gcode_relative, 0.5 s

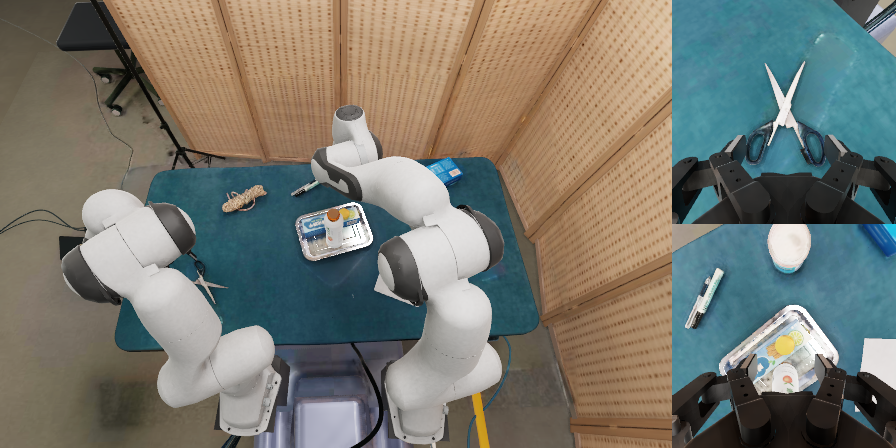R 581 -28 206, 0 0 -100, -35 -94 0, 60. L 326 511 63, -25 -43 -87, -86 51 0, 82. Camera -87 -29 1203, 46 3 -88, 4 -100 -1

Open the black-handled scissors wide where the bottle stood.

T2 G91 G1 X3.7 Y6.0 Z34.1
